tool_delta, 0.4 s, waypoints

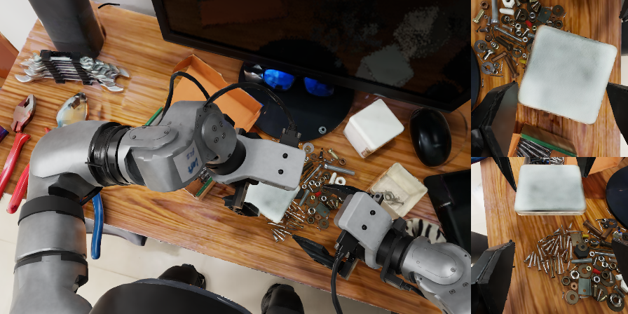R 111 570 85, -71 53 46, 55 1 84, 78. L 38 563 122, 47 87 -17, -28 -4 -96, 69. Camera 669, 0 96 28, 100 0 0

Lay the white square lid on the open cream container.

R521496535501500500502 L501496498502500500459
